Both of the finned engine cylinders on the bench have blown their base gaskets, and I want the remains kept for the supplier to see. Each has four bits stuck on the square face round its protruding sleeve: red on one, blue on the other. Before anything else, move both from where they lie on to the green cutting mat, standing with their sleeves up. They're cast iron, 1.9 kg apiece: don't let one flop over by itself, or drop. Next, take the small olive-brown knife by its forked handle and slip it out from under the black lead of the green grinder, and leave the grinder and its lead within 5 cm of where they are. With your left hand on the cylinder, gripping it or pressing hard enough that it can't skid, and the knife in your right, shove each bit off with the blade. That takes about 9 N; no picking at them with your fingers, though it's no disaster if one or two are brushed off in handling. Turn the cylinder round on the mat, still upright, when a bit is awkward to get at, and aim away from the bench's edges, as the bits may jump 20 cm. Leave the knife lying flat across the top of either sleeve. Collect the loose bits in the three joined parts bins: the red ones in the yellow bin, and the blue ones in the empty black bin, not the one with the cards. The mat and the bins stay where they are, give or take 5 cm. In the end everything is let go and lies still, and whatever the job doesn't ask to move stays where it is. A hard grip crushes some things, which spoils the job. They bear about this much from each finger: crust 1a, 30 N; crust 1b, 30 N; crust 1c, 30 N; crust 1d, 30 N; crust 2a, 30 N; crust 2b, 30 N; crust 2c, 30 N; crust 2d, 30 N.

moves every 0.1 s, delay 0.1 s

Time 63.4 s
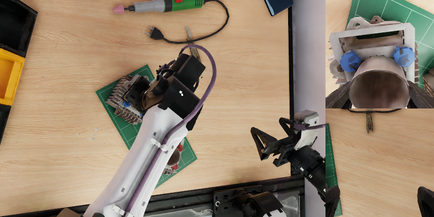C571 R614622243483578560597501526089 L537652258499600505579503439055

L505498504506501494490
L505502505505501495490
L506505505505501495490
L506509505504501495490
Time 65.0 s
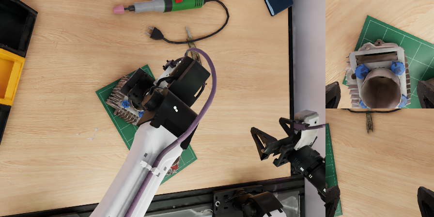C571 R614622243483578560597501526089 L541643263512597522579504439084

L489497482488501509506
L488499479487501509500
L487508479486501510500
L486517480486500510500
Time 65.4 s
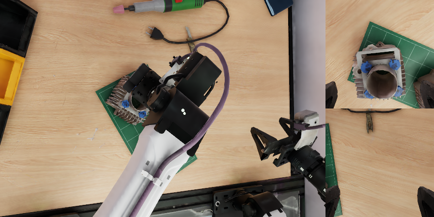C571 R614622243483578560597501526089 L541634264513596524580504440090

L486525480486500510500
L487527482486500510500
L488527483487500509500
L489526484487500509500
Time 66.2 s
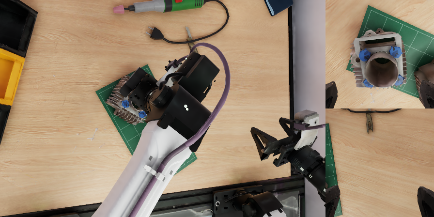C571 R614622243483578560597501526089 L538639259505599513579504439090

L499502497
hold
hold
L502499501
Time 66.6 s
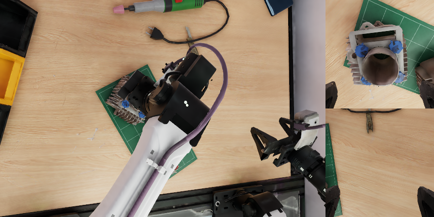C571 R614622243483578560597501526089 L538640258504599510579503439090

L502499501
L501499502
L501499502
L501499502
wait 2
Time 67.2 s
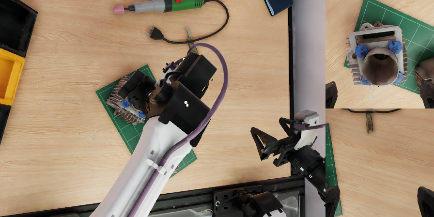C571 R614622243483578560597501526089 L538640258504599511579503438090

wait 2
R494503513504499501466 L501495499504496498500
R488506527508498502466 L501489498507492497500
R482509539511498503479 L500483497510488497500
R483508535510499503500 L499482495509489497500
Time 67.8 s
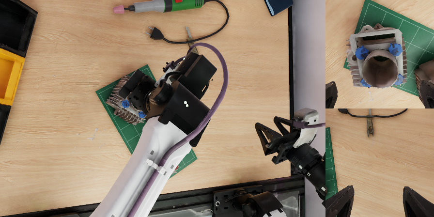C571 R612622246482576563596501527056 L538640259505599512580503441090

R483506538512500504500 L500479495511488496496
R483502541515501505500 L498482496512487496500
R481501546517501505500 L497486495513485497500
R485500539514501504500 L498488496511488497500
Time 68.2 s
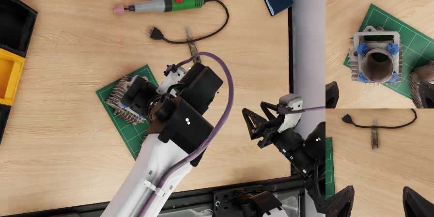C571 R605628258477570568595502530056 L539636257506598521586505450087

R485502540514501504500 L499488498512487496500
R485503540516501505500 L498490499513486496500
R482508544516501505500 L497492498514484496500
R486507535513501504500 L498491499512487497500
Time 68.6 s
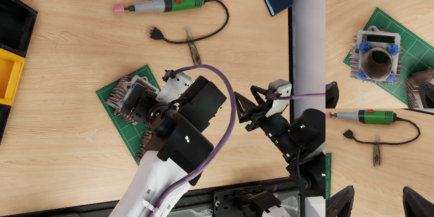C571 R600633268474563574595502532056 L539635255505595529591507459087

R488509532514501505500 L498490501513486496500
R489511530515501505500 L497491502514485495500
R488522530514501505500 L496493499515484495500
R489517524511501504500 L497491499513487496500
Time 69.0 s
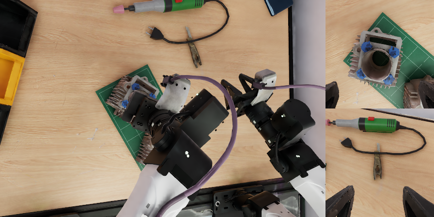C571 R597641276472557578594501533056 L539635254504593538595509469087

R491515522511501504500 L498489501514486495500
R492513521513501504500 L497489502515485495500
R492523521512501504500 L495492500515484495500
R494522515509501503500 L496491500513486496500
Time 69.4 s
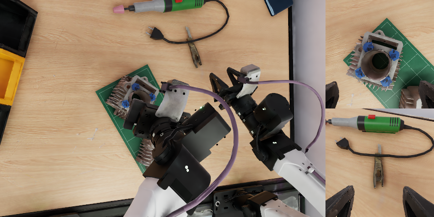C571 R595652281471552580594501533056 L540634253502589546598508480087

R493519518509501503500 L496489501515485495500
R492511522510502504500 L495489501515484495500
R492514524510502503500 L494490499516484495500
R493509520508502503500 L494490500514486496500
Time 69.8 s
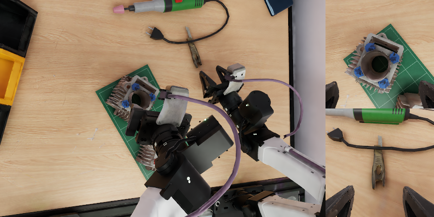C571 R593664284470552580594501534056 L540633252499584554599507490087

R494493518509501503500 L494489500516484495500
R496480515509502504500 L493489500519480494500
R496479513508501503500 L492496502517483495500
R497484509506501503500 L492501505513487496500
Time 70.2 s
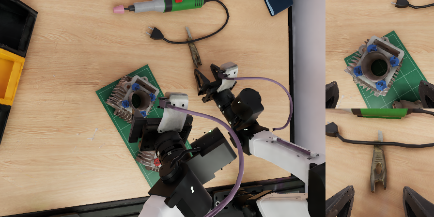C571 R592666286470549582594501534056 L541633251494578562600505503087

R498487508505501502500 L490503509510490496500
R498487508505501502500 L491503510509492497500
R498489507504501502500 L492504509507494498500
R499492504503501501500 L492505508507495499500
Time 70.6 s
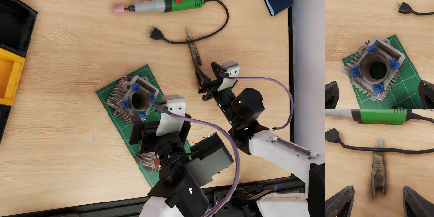C571 R592663288470546584594501534056 L541635252494576565600502507087

R499496502 L492506508506495499500
L490508508505495500500
L490507508505495500500
L490506508505495501500
